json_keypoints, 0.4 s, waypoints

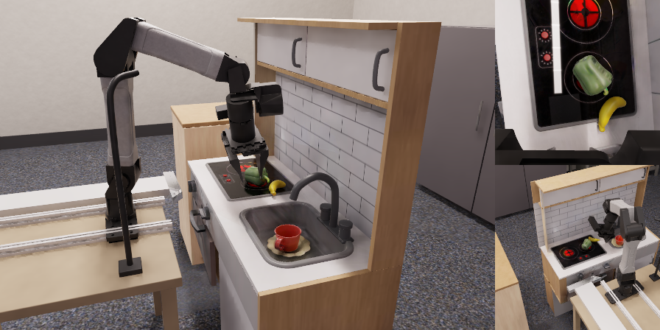R 307 -69 127, 19 30 -93, 98 -11 16, 43. Camera 27 -908 491, 29 89 -36, 95 -31 0
{"arm": {"points": [284.4, -105.8, 238.7, 276.0, -66.0, 121.6, 337.5, -72.9, 131.6]}}

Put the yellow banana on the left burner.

{"arm": {"points": [306.9, -116.3, 222.7, 325.5, -48.0, 120.7, 380.4, -79.7, 129.5]}}
